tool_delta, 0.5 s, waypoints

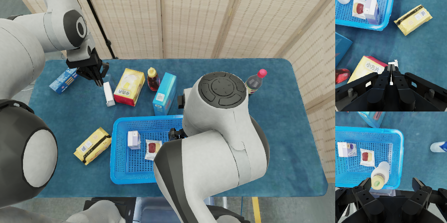R 76 558 126, -1 100 0, 100 1 10, 85. L -280 642 381, 7 95 -31, -98 1 -21, 1. Camera 843, 0 93 36, 100 0 0

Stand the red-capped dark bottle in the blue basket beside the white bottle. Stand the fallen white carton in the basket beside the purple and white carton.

R517523502500500500500 L485504511501484496544
